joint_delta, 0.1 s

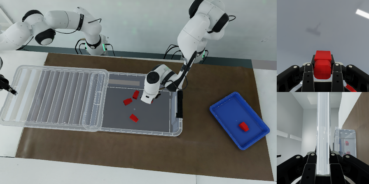R joints -45 52 -18 -72 92 56 -32, 573 -751 207, 48 87 11, 2 12 -99, 15. L joints -22 17 -19 -116 8 132 -64, 486 70 27, -1 1 -100, 39 -92 -1, 31. Camera 979 30 1286, -40 -3 -92, -8 100 0

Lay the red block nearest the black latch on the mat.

R500500500500500500500485 L503481496516489467503470
